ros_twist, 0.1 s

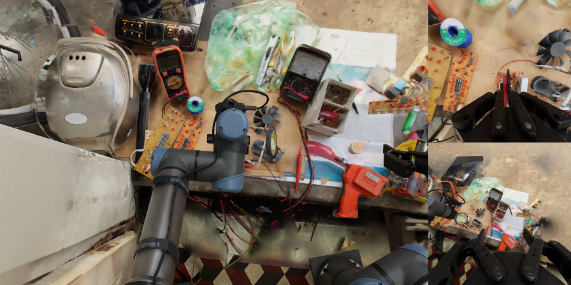R 370 -338 430, 49 -1 -87, -1 -100 1, 88. L 490 1 51, 0 0 -100, -22 -97 0, 9. Camera 352 70 1115, 14 -3 -99, -18 -98 0

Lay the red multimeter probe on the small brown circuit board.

right_twist: {linear: {x: 0.000, y: 0.000, z: 0.000}, angular: {x: 0.00, y: 0.00, z: 0.00}}
right_gripper: {position: 0.087}
left_twist: {linear: {x: -0.007, y: 0.002, z: -0.010}, angular: {x: 0.00, y: 0.00, z: 0.00}}
left_gripper: {position: 0.000}
